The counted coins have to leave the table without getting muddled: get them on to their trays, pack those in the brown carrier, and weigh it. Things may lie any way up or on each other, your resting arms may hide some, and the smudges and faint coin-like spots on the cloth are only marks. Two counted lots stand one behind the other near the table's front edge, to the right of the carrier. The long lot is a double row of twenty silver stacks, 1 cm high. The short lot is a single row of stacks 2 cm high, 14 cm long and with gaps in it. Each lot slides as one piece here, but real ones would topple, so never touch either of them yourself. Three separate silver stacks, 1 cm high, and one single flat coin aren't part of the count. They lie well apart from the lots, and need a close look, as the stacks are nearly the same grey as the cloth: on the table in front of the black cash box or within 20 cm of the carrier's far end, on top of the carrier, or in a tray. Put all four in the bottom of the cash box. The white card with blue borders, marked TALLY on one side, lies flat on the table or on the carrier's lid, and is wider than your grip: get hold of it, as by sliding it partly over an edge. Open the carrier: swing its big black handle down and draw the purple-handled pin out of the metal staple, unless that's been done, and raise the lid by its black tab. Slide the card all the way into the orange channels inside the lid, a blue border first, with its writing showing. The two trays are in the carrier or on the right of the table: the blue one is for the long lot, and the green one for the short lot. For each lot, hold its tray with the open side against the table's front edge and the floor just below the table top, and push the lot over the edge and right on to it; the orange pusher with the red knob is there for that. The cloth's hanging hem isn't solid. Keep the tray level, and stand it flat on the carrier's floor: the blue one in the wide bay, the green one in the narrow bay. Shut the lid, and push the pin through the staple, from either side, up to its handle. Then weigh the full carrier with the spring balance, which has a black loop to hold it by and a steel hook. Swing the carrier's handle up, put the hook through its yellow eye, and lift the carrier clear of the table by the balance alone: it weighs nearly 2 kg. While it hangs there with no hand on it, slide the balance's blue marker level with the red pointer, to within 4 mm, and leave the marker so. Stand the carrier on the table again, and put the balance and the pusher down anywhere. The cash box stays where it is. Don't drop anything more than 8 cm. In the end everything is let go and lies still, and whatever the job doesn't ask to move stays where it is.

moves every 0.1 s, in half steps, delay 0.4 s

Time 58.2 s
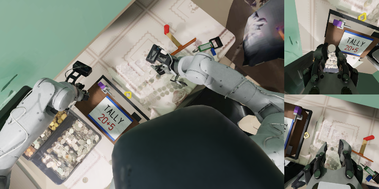C581 R510718323437571531544500590036e618675264 L435715286509598518590500456022e392636207

L484502473
L484502473
L484500473
L484502473
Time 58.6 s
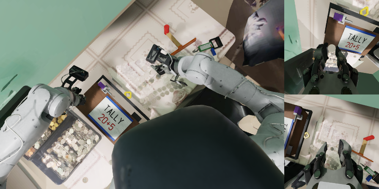C581 R510718323437571531544500590036e618675264 L432714282509598518590500456022e391635202

L486502474
L488504474
L488506474
L486508474
